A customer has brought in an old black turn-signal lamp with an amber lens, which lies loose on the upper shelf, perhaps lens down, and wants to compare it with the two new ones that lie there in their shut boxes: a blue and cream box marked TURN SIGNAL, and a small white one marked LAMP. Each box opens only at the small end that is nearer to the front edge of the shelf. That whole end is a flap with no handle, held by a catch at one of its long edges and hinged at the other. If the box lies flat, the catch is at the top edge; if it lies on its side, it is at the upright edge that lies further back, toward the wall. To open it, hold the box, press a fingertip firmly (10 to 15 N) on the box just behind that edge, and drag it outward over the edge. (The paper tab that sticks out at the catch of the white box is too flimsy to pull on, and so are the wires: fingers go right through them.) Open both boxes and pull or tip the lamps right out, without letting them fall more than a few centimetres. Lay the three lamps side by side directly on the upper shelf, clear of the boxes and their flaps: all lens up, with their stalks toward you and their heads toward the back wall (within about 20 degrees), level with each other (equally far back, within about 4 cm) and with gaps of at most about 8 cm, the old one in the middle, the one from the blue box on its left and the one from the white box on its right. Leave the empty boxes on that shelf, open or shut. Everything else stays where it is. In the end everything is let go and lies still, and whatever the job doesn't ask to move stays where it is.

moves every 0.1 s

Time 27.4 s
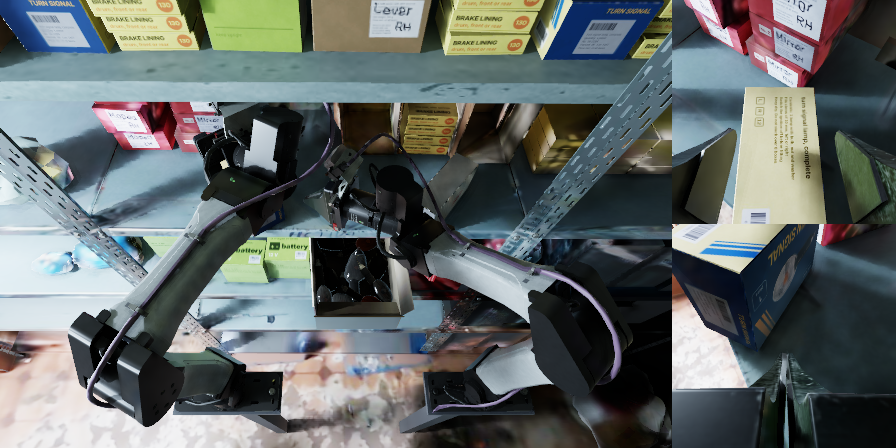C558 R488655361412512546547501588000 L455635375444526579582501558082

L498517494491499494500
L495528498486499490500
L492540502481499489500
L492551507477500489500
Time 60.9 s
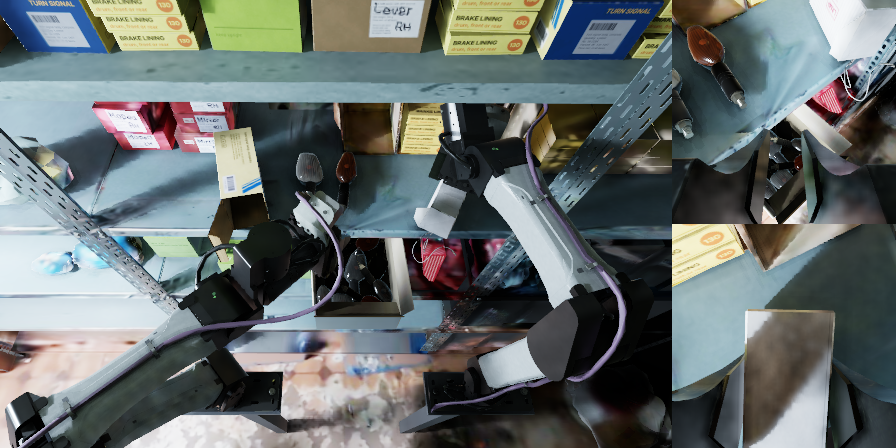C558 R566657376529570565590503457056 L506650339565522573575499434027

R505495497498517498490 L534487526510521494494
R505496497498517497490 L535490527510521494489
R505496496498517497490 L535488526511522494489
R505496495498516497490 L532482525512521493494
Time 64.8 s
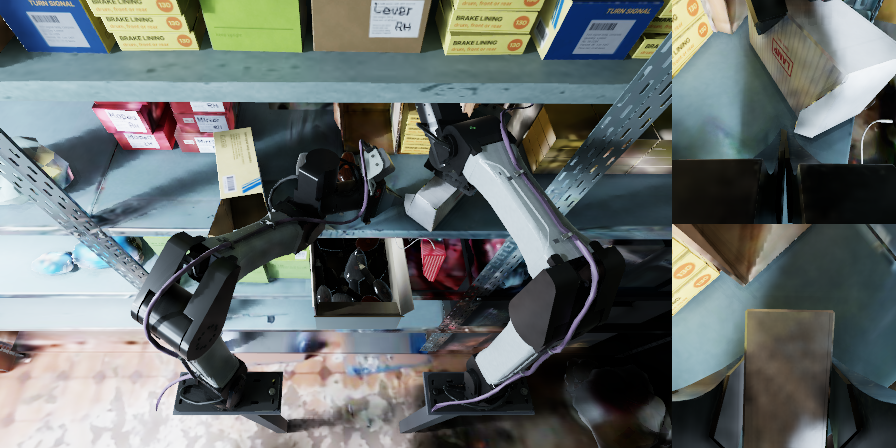C558 R567657377548570553574501433056 L537663366595515529530497405000

R500506499 L529496480504506499500
R500506499 L532496473503505499500
R500506499 L530499476
R499506500 L522499481
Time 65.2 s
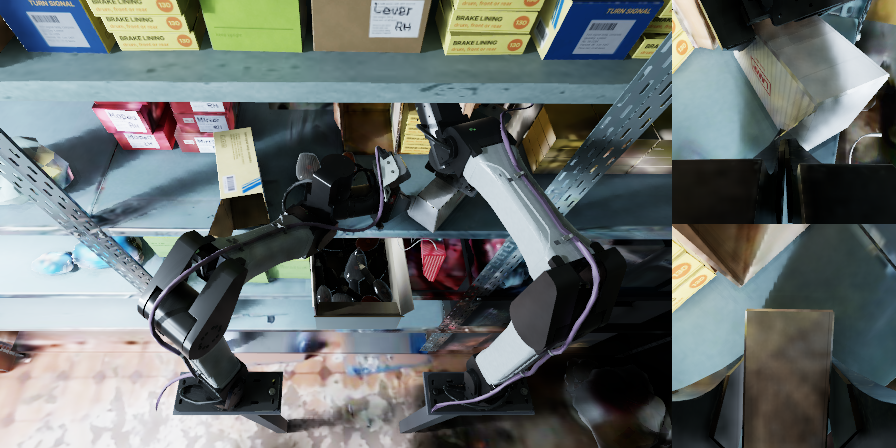C558 R567657376549569553574499433056 L543662363595514529529500404000

R497506501 L519499481500503499500
R495506502499499503490 L513500477499505499500
R495506502499499503490 L509500474499506499500
R495506502499499503490 L506500470499507499500
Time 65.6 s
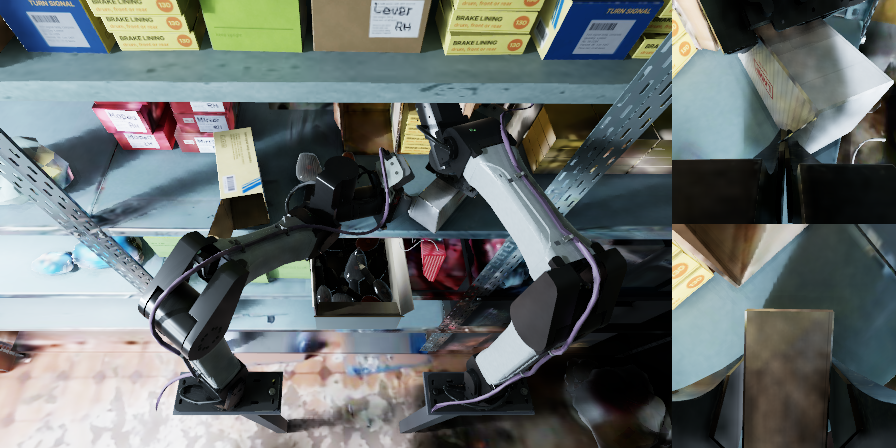C558 R568657376550568553574498433056 L544662363594514531531501405000

R495506502499499503490 L504500467499507499500
R495506502499499503490 L501500464499507499500
R495506502499499503490 L500500464498507499500
R495506502500499504490 L500500464498508499500
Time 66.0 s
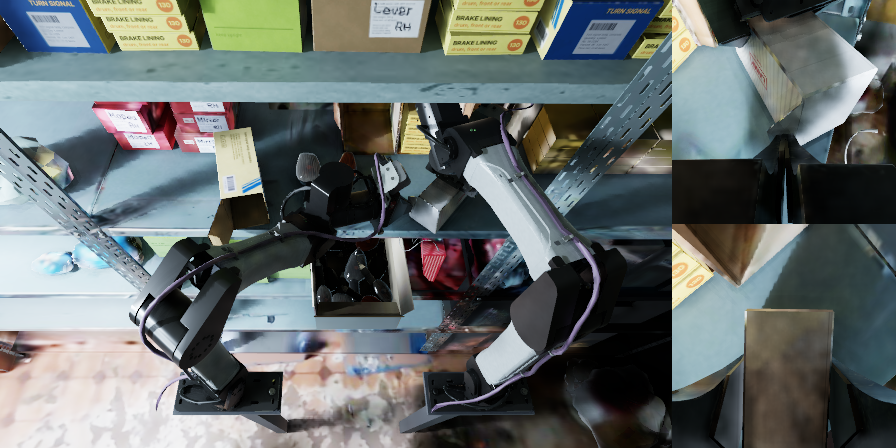C558 R568657376550568553575498433056 L542662361594513532532501405000

R495506502500500504490 L500500464498508499500
R494506502500500504490 L497501465498508499500
R494506502499500504490 L494501465498508499500
R494506502499500504490 L487501473498505500500
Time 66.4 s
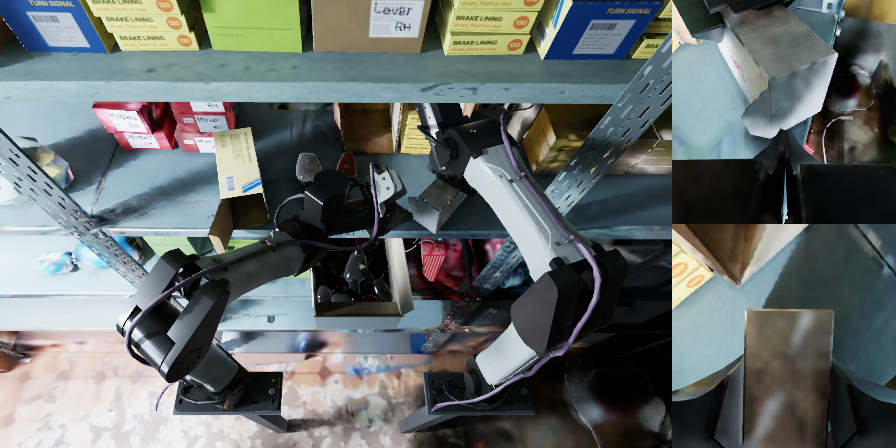C558 R568657376550568554575498433056 L540661354595512527528501404000

R494506502499500504490 L482501479498504500500
R494506502499500503490 L480501489498503500500
R495505502 L478504498497502501500
R495505502 L480506501496502502500
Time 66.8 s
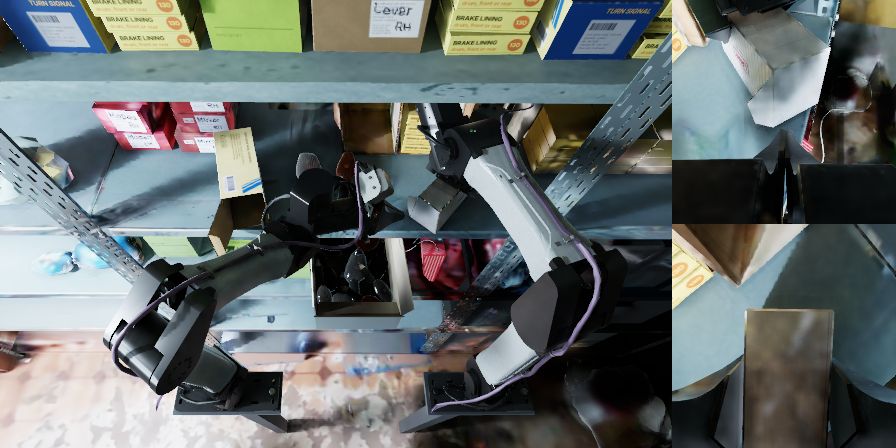C558 R568657376550568554575498433056 L535659354596510527527501404000

R496505502 L487508496496502502500
R496504502 L491506494497503502500
R496504502 L492504494498503502500
R496503502 L490504497498502502500
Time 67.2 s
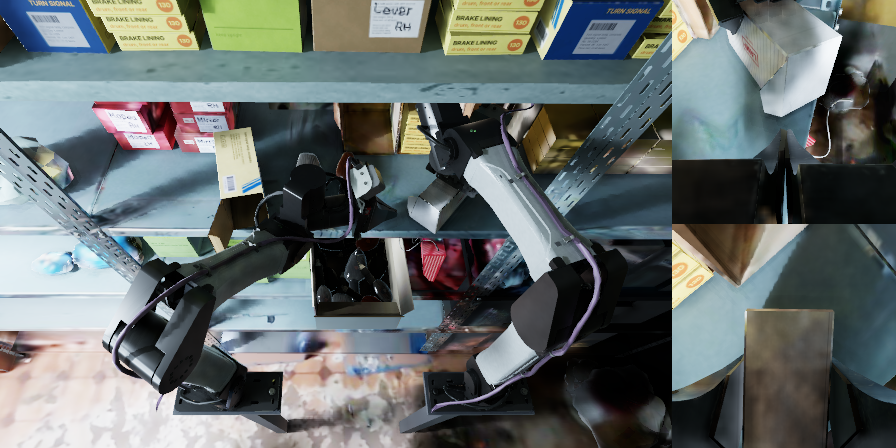C558 R568657376550568554574498433056 L532660356596511526526500403000

R496502502 L490502498
R496502502 L491501498
R496501502 L492500498
R496501502 L494499498
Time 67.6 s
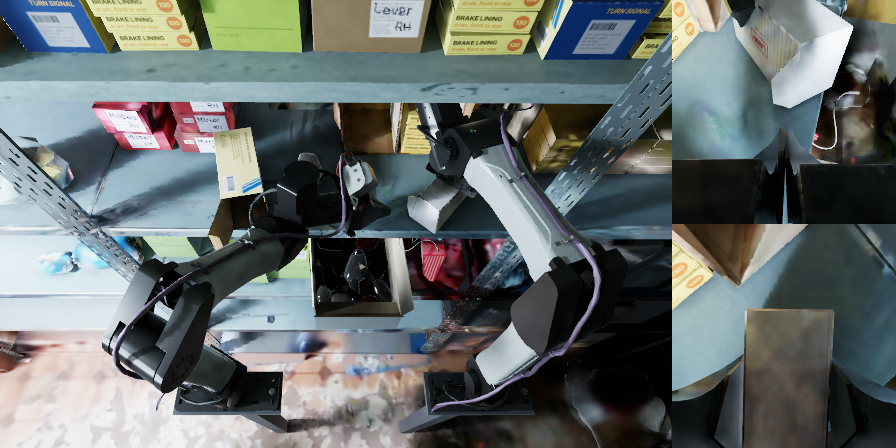C558 R568657376550568553574498433056 L530660357596512526526500403000

R496501502 L496499497
R496501502 L498500495
R496501502 L499501494
R496501502 L499501495
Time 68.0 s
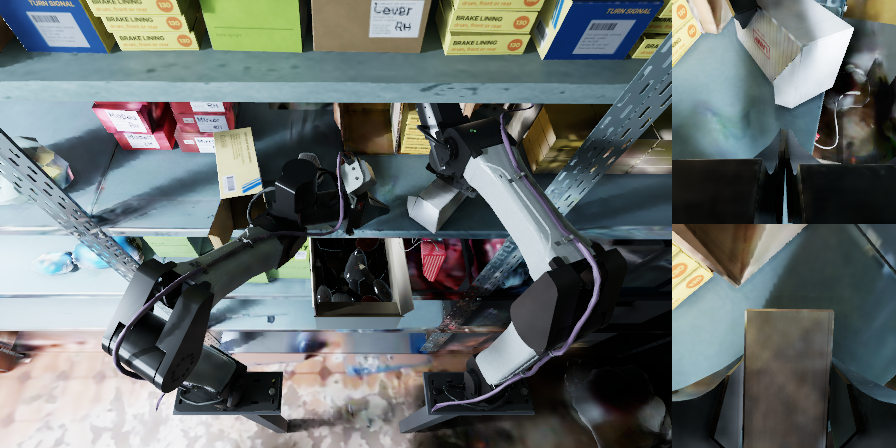C558 R568657376550568553574498433056 L529660358596511525525500403000

R496501502 L499501495
R496501502 L499500496
R496501502 L499499497
R496501502 L499497497
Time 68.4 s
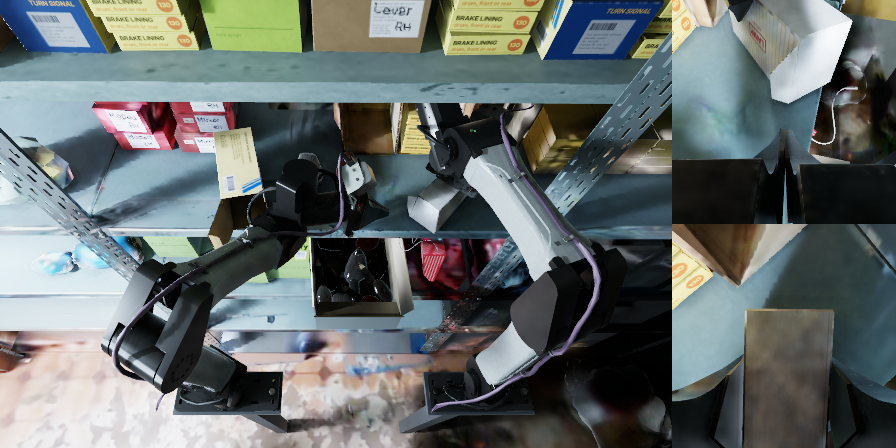C558 R568657376550568553574498433056 L529661357596513524525499403000

R496501502 L499497498
R496501502 L500498499
R496501502
R496501502
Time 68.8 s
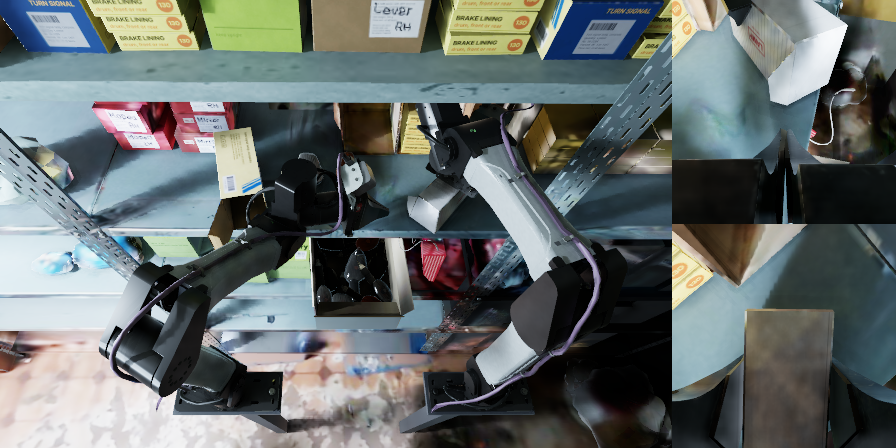C558 R568657376550568553574498433056 L529660356596513524524499403000

R496501502
R496506502 L511504508499502500500
R496510502 L521507517499504501500
R496510502 L531510523499506501500
R496510502 L535517523498506502500
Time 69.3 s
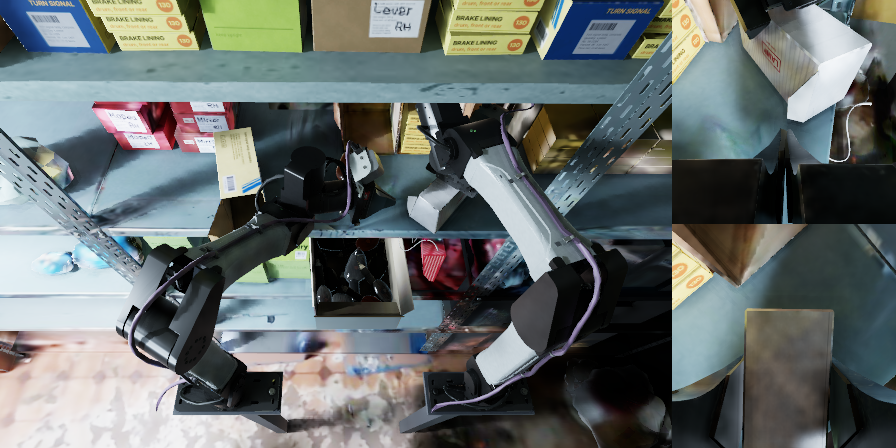C558 R568657376550568553574499433056 L534659363597513522523500403000

R493510505 L534516506498505502500
R490510508 L533513492499504501500
R487510510 L530510484
R485511513 L528509485
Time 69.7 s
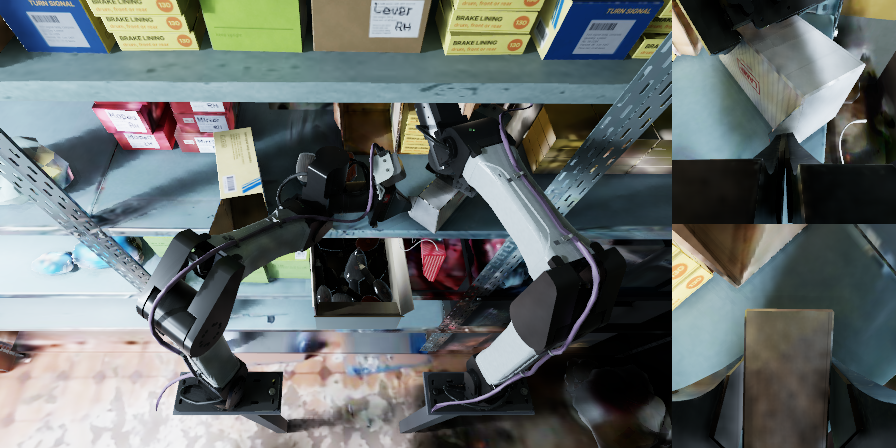C558 R568657376550568553574498433056 L542661360598514516517499401000

R486511512 L526510488
R486511511500499504490 L531510480
R487511511501499505490 L529509478498503500500
R486511511501499505490 L526509476497506499500
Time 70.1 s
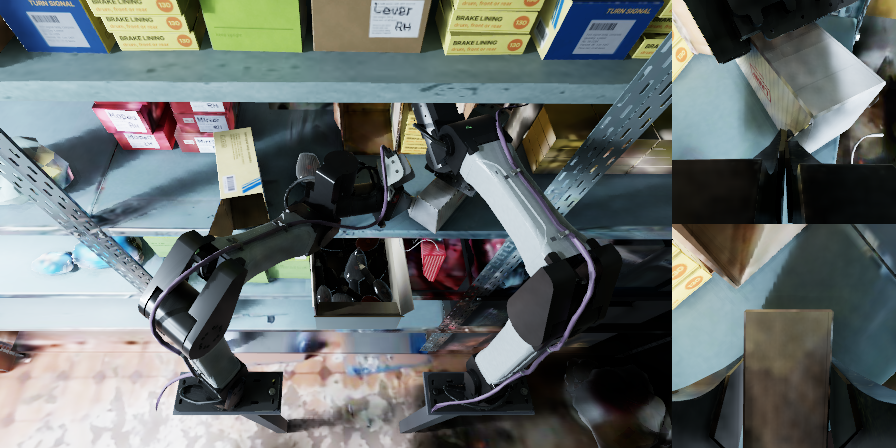C558 R568657376552568552574496432055 L544661363595515527527502404000

R486511511500499505490 L521509471497509499500
R486511511500499505490 L518509468496511499500
R486511511501499505490 L516509465496511499500
R486511511501499505490 L513509462496511499500
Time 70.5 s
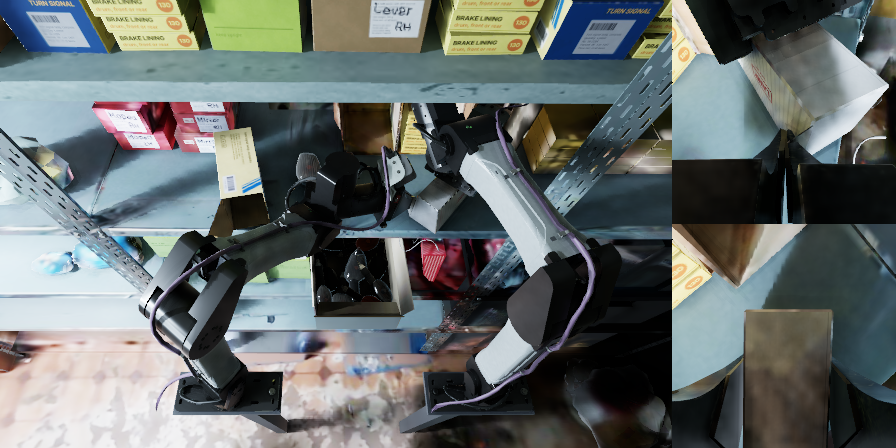C558 R568657376552568552573496432055 L544661363595515529528503404000

R486511511501499505490 L511509459496511499500
R486511511501499505490 L509509457496512499500
R486511511501499505490 L509508457495513499500
R486511511501498505490 L509508457495513499500
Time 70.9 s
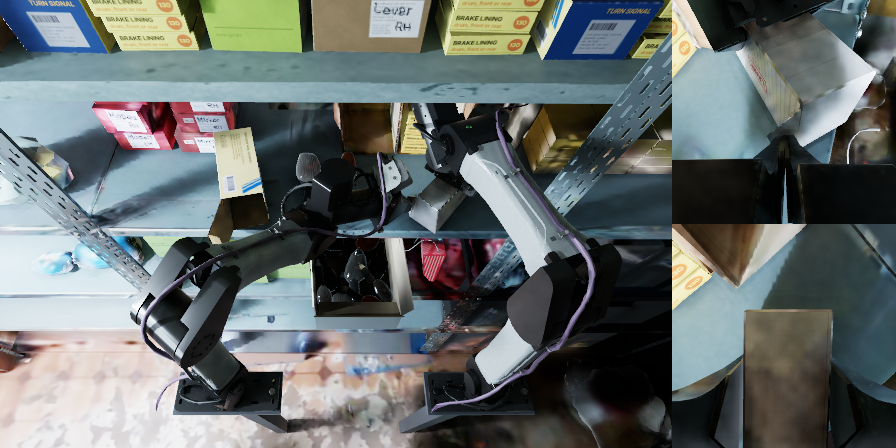C558 R568657376552568552573496432055 L542662361594515530530504405000

R486511511501498505490 L509507456495513499500
R486511511500498505490 L508507455495514499500
R486511511501498505490 L508507456495514499500
R486511511501498505490 L507507459495513499500
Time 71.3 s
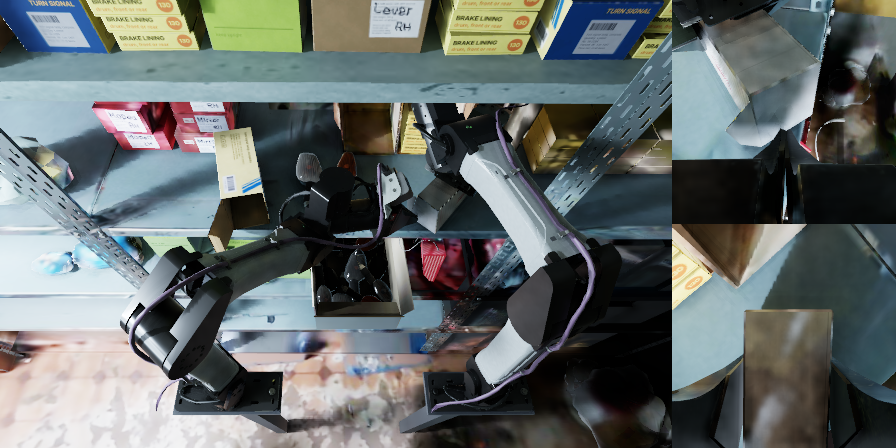C558 R568657376552568552573496432055 L543662353596514523523503403000

R486511511500498505490 L495507476495505499500
R486511511501498505490 L488507484496501500500
R489510508501498505490 L483506490496499500500
R492510505500498504490 L480504495496498500500
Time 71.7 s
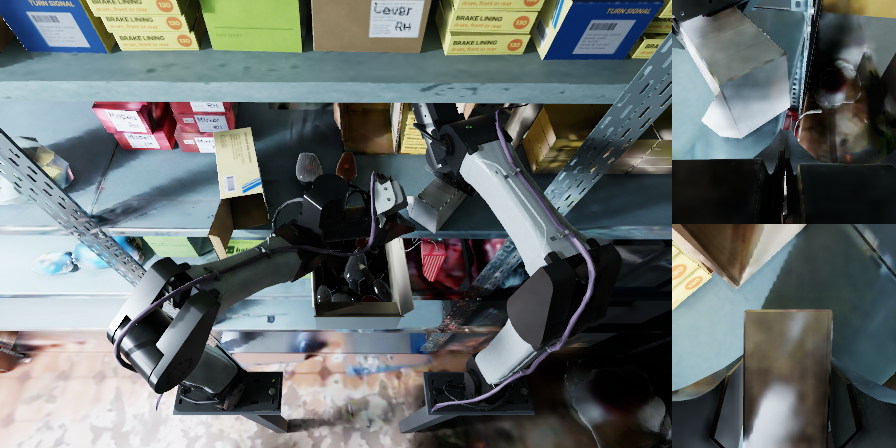C558 R568657376552568552573496432055 L540660348597513519519503402000

R495509503500498504490 L478505505496497500500
R496509502500498504490 L479507509495497500500
R497508501500498504490 L483509508495498501500
R496508502500498504490 L489510502495499501500
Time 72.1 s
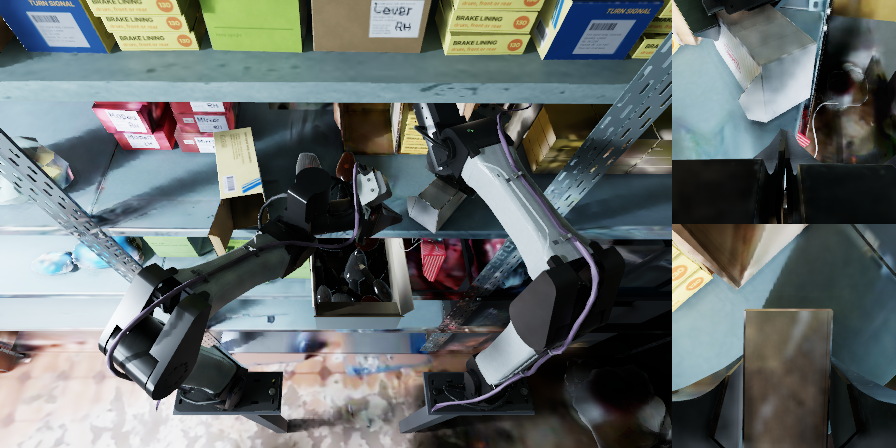C558 R568657376551567553573498432055 L534659352597512523523503403000

R495507502499498504490 L492508501495500501500
R495505502498498504490 L493506501496500500500
R495504502498498504490 L492505503496499500500
R495503502498498504490 L492504504497499500500
